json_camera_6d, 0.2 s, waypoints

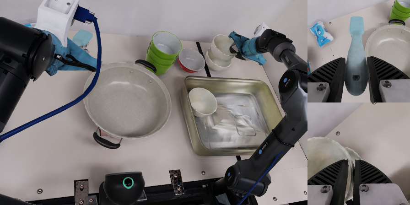R 326 -198 1028, -15 -6 99, 78 61 15, 9. L -182 -104 538, -9 -18 98, 94 31 14, 30. Camera 734, 30 -51 -80
{"right": {"position": [0.326, -0.198, 1.028], "rotation": [0.614, -0.788, 0.045, 0.776, 0.613, 0.152], "gripper": 0.009}, "left": {"position": [-0.182, -0.104, 0.538], "rotation": [0.334, -0.931, -0.144, 0.938, 0.315, 0.142], "gripper": 0.030}}

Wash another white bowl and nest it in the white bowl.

{"right": {"position": [0.330, -0.196, 1.026], "rotation": [0.614, -0.788, 0.049, 0.777, 0.614, 0.141], "gripper": 0.000}, "left": {"position": [-0.182, -0.104, 0.538], "rotation": [0.334, -0.931, -0.144, 0.938, 0.315, 0.142], "gripper": 0.000}}
